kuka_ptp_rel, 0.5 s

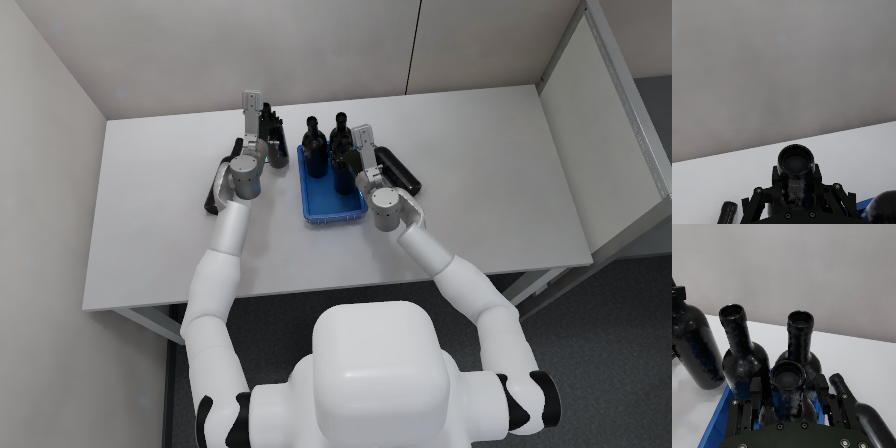R joints 38 13 -42 -89 45 34 -31, 633 -5 222, 90 28 -33, 30 -95 0, 51. L joints -46 20 27 -72 -40 37 13, 728 192 240, 92 -13 -37, -14 -99 0, 27. Camera -23 44 1222, 40 -1 -91, -7 -100 -2

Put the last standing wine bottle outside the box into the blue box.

R: PTP_REL {A1 -4.36, A2 5.55, A3 3.54, A4 -11.33, A5 5.16, A6 8.83, A7 -2.70}
R: GRIP(70.4)
L: PTP_REL {A1 1.11, A2 0.51, A3 -2.56, A4 -10.45, A5 -2.83, A6 8.50, A7 4.76}
L: GRIP(0.0)
